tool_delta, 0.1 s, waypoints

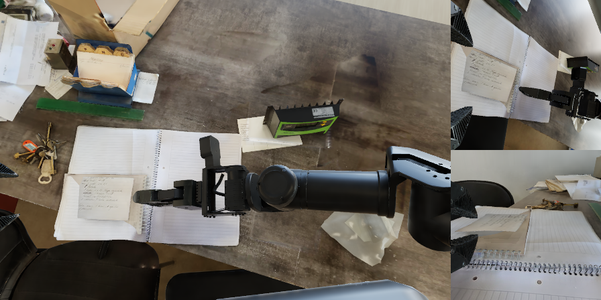R -203 743 151, -91 42 2, 42 90 6, 24. L -410 633 138, 74 65 20, 26 0 -97, 80. Camera 800, 0 94 35, 100 0 0

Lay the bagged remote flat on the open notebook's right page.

R502485482500496498519 L500500500500500501501
